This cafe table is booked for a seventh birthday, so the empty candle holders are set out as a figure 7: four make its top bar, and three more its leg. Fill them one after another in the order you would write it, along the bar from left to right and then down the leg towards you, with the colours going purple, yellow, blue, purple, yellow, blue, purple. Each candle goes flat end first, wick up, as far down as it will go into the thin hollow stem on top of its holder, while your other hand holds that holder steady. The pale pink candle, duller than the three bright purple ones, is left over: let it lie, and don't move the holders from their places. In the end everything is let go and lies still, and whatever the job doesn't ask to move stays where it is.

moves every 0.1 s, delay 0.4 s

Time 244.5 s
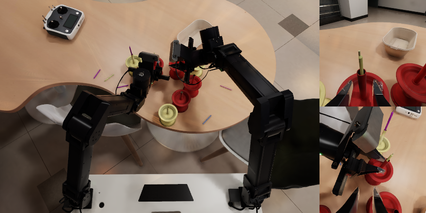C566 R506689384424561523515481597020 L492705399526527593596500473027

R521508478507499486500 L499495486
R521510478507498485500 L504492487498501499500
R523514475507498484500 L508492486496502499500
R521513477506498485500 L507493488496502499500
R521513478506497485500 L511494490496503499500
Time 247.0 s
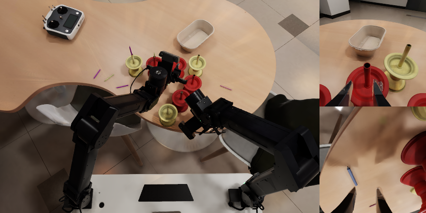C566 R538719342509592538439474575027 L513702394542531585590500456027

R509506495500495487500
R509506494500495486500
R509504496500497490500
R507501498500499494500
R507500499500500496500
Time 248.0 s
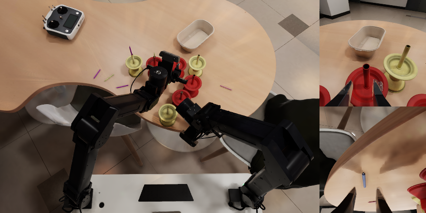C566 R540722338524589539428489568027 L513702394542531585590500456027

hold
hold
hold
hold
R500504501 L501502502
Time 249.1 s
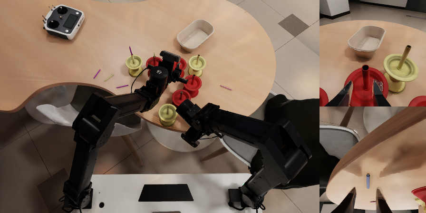C566 R542724338527588539427492568027 L514703395542530585590500456027

R499507502501500501495 L502505504
R499506502 L501505502
R499507501 L500504501
R498507499499500501479 L499502501499499500477
R497506498498500502479 L499502501499499500477
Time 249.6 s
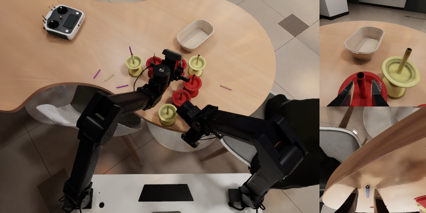C566 R543728339527588539427492568021 L517704397543530585589500455024

R496506497498500503491 L498502501499499500489
R495506497498500504500 L497502501499499500491
R495506497498500504500 L498502500499500500491
R495506498498500504500 L499502500499500501491
R495506498498500504497
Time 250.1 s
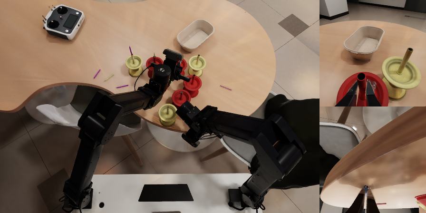C566 R544728340529586542427492568003 L517704398543530585589500455011

R495506497498500504497 L499502500
R494506497498500504497
R495506497497500504497
R495506497497500503497
R495506497497500503497
R495506497498500504497
R495506497498500504497
R495506497498500504497
R495506497498500504497
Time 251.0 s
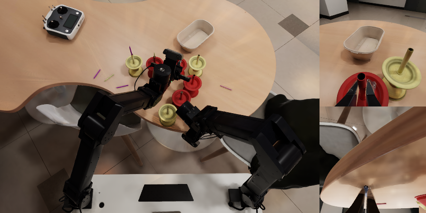C566 R544728340530586542427492568003 L517704398543530585589499455011

R495506497497500504497
R495506497497500504497
R495506497497500504497
R494496505497503511497
R493486512497507518497
R491473521497510523497
R492463528498510522497
R492460532498510522497
R491459534497510521497
R490460535497509521497
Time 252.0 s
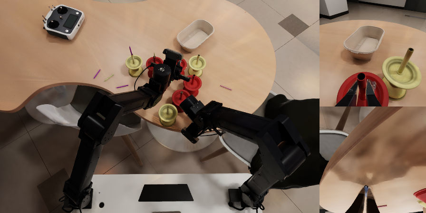C566 R543725343521590538433485573003 L517704398543531585589499455011

R489463535496509522497
R488466535495509522497
R487467536495509522497
R485470533495509523497
R484472531495508523497
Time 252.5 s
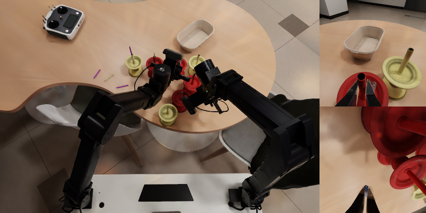C566 R539706361497594534454469583003 L517704398543531585589499455011

R483476529495508523497
R482478527494508523497
R481482522494508523497
R481484519494508524497
R480485517494508524497
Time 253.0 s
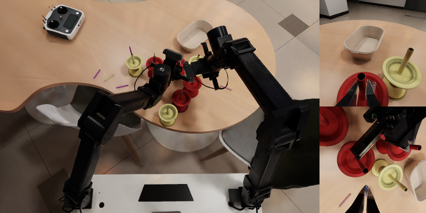C566 R534692379473592530478464591003 L517704398543531585589499455011

R480486516495508524497
R480487514496507523497
R481487514496507523497
R483488512496507522497
R484489511496506521497
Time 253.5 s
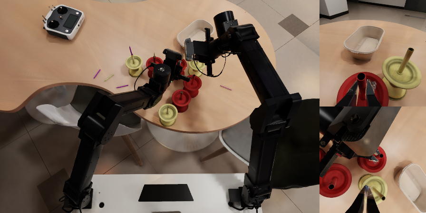C566 R527687389449582526502471596003 L517704398543531585589500455011

R484490510496506520497
R484489509496505520497
R484491507497505518497
R485490506498504516497
R489489504499502512497
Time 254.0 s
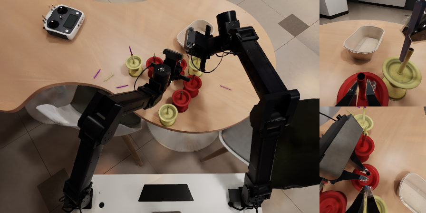C566 R521684395432567528521482596003 L517704398543531585589500455011

R489487502501501510497
R488489501501500508497
R488491501501500508497
R489489500502499507497
R493493499502499505497
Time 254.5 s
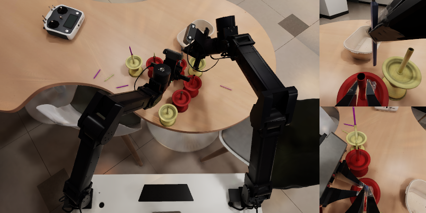C566 R516685398423556530533494594003 L517704398543531585589500455011

R495493499502498504497
R495491499502498503497
R495489499502498503497
R496490499502498503497
R496490499502498503497
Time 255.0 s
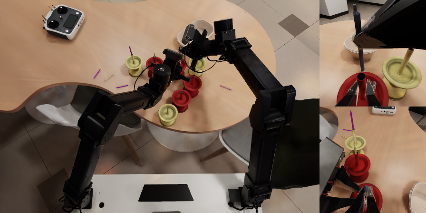C566 R514687398421553532535497593003 L517704398543531585589500455011

R495490499502498503497
R495490499502498503497
R496491499502498503497
R498493499
R499495500
R500497500
hold
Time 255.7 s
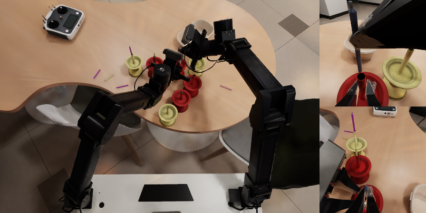C566 R513686398420551531534497594003 L517704398543531585589500455011

hold
hold
hold
hold
R502503499
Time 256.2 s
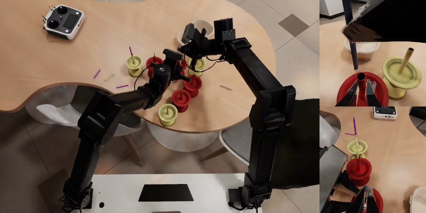C566 R513685398419549531534497594003 L517704398543531585589500455011

R503505499
R504507499
R503508500
R502507500
R500505500
R500503500
R501502500
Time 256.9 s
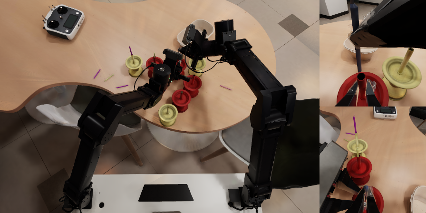C566 R514686398419549531534497594003 L517704398543531585589500455011

R500503499
R501503499
R501503500
hold
hold
hold
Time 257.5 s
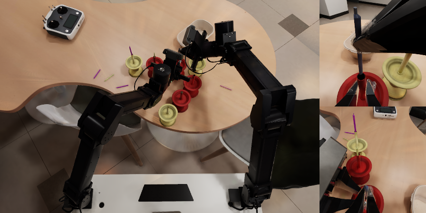C566 R514687398419549531534497594003 L517704398543531585589500455011

R499502500
R499504500
R499506500
R499508500
R499509501
R499507501
R499505500
R499504500
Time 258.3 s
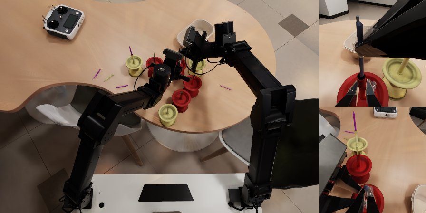C566 R514688398419549531534497594003 L517704398543531585589500455011

R500504500
R500503500
R500503500
R500503500
R499503500
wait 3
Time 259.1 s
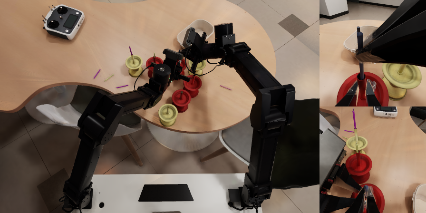C566 R514689398419549531534497594003 L517704398543531585589500455011

hold
R500503500
R500507500
R500509501
R500509501
R500507501
R500506501
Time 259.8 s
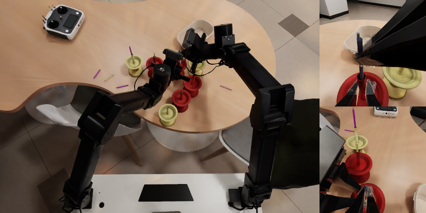C566 R514690398419549531534497594003 L517704398543531585589500455011

R501506501
R501506500
R501504500
R501502500500500499517
R500501500500500499517
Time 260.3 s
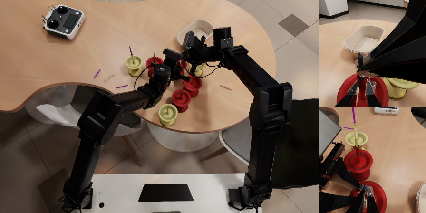C566 R514694398419549531534497594003 L517704398543531585589500455011

R500501500500501500513
hold
hold
R501498501
R501498501
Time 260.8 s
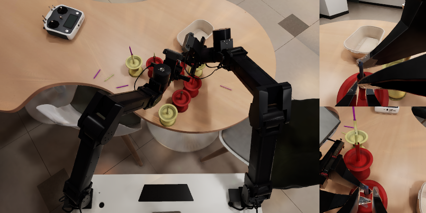C566 R514696398419549531533497594018 L517704398543531585589500455011

hold
hold
hold
hold
hold
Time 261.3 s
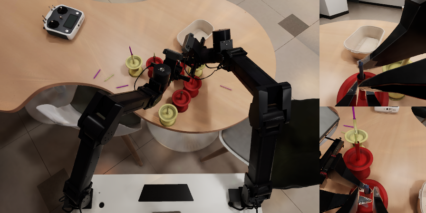C566 R514696398419549531534497594019 L517704398543531585589500455011

R509494497502503501500 L500500500500500499519
R519490494503507503500 L500500500500500499519
R529487493505511506500 L501499500501500499515
R536488495506514507500 L503489502503500497500
R525492499504510505500 L503487503504500497500
R525496500504510506500 L497488495499498494500
R528500496504512507500 L490488487495496491500
R531507500504514509509 L480489485492494489500
R530511507505514509509 L474490486490493488500
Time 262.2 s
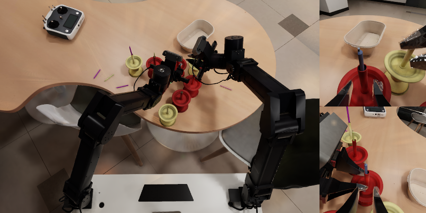C566 R524692395421543544547495588019 L516707397542533584589500455028

R518518510504512509505 L468492488488493487500
R508523511502509508500 L464493490486492486500
R503516508501505505500 L478495493490495490500
R501506504501502502500 L478497493490495490500
L472498492488494489500
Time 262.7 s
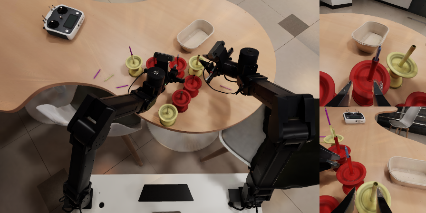C566 R537694395427531561563496577027 L509703392540535584592484463028

R500504500 L477497494491495491500
R500504500 L474497495490494490500
R500504500 L470499492487493488500
R500504500 L479499493490496490500
R500503500 L476499496490494490500
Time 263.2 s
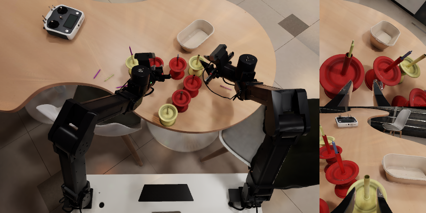C566 R539698398429525566568498573027 L495700389537542583591464478028

L473502493487493488500
L468500493485491486500
L465501494485489486500
L469503493485489486500
L470504493484489486500
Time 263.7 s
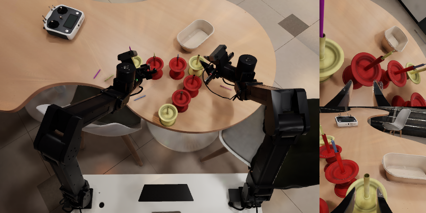C566 R539699398430526566568499573027 L482698387535548581585448495028

L471504494484489486500
L472503495485489486500
L474502496486488487500
L475502497486488487500
L476503497485487487500
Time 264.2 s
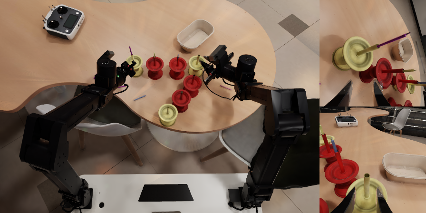C566 R539699398430526566568499573027 L466698386531557576570432523028

L476504497485487487500
L478505497486486488500
L478507498486486488500
L480509499485486488500
L480510499485485488500
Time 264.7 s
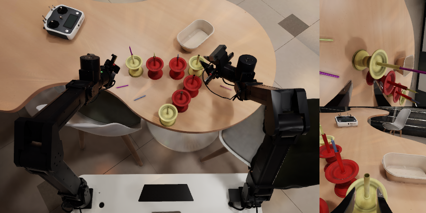C566 R539699398430526566568499573027 L453699385528566570551428547028

L482511499486485489500
L482511499486484489500
L483510500486484489500
L484511501486484489500
L486512501487483489500
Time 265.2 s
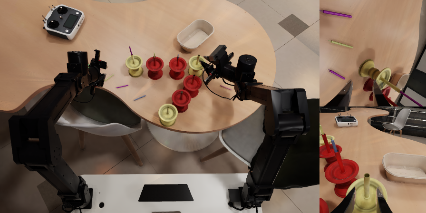C566 R539699398430526566568499573027 L441701386524574562521433571028

L487512501487483490500
L488511501487483490500
L488511501487482490500
L489512501487481491500
L490512501487481492500
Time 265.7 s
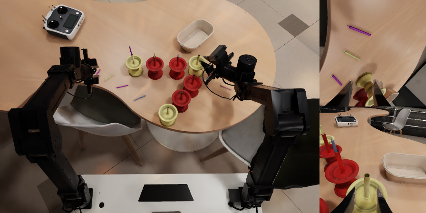C566 R539699398430526566568499573027 L432705388520581554491446584028

L491512501487481492500
L491512501487480492500
L492512500487480493500
L494512500487480493500
L495512500487479493500
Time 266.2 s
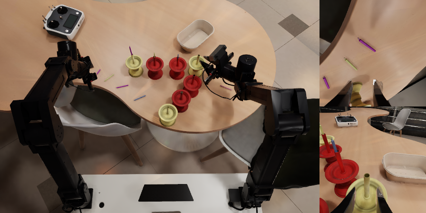C566 R539699398430526566568499573027 L426709391518587546461463584028

L495511499487479493500
L496510499488479494500
L497510499488480495500
L499508497491487497500
L500508496492489497500
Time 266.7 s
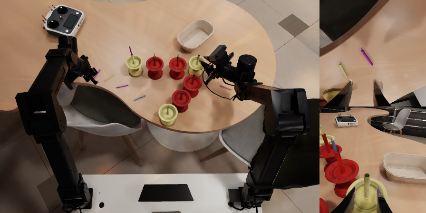C566 R539699398430526566568499573027 L422714393514592537434481573028

L500507497492488496500
L500507497493490497500
L500508497493490497500
L500508498493490498500
L500507497494492498500
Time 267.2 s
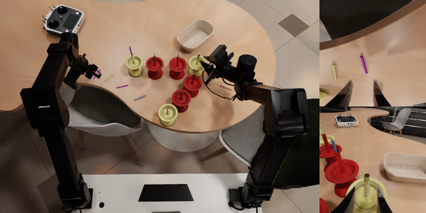C566 R539699398430526566568499573027 L420716395512595530417493556028

L501505495495496499500
L502502495496499499500
L502502495497500499500
L502503494
L502503495
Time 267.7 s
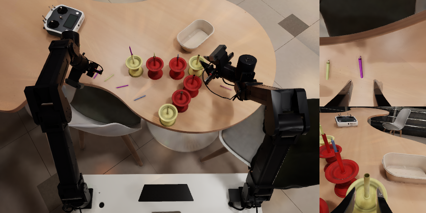C566 R539699398430526566568499573027 L419719396511596526410498545028

L502502496
L502501497
hold
hold
hold
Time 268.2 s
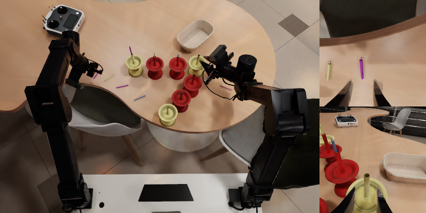C566 R539699398430526566568499573027 L419719395511597524410500544028

R497502502 L501505500
R495504504 L502509499
R493505507 L502513500
R493503509 L502513501
R494502508 L501511502
R494501506501500500495 L501509502501500500493
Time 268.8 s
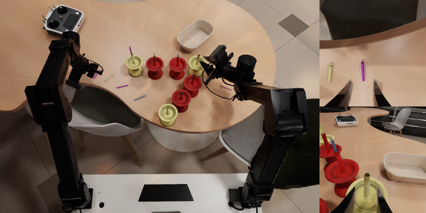C566 R538699398430526566568499573027 L419719394512597523410500544028

R495501506501500500495 L501508502501500500493
R495501506 L500508501501500500495
R497500505 L500507501
R498499503 L500506501
R499498503 L500506502
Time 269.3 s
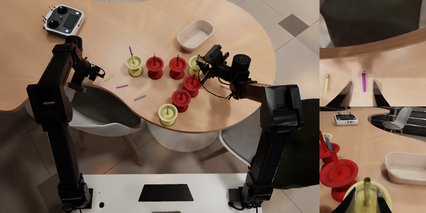C566 R535703401429526566568499573025 L420725394512597523410501544024

R499498502500500500477 L500504501500500500479
R500498501500500500477 L500504501500500500479
R500499501500500500489 L499504500500500500491
R500499501500500500491 L498504500
R500499501500500500491 L499504500
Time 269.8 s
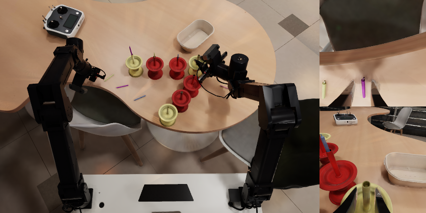C566 R534703402430526566568499573023 L420727394512597523410501544022

R500499500500500500491 L500504500
L499503500
L499503500
L499503499
L500503498
